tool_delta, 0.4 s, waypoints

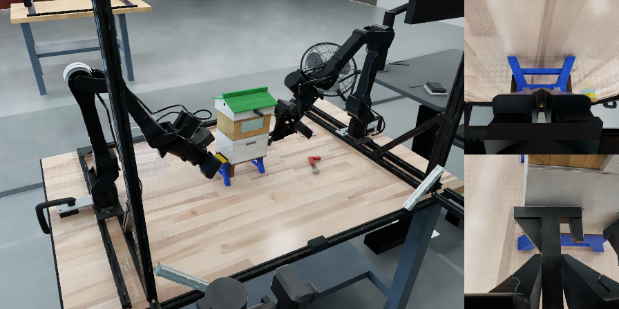R 141 617 1114, -62 72 -30, -52 -10 85, 11. L -56 667 1031, 65 64 41, -54 0 84, 0. Camera 731, 0 52 85, 100 0 0

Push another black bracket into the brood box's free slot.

R497498503473500478489 L500500500500500500501
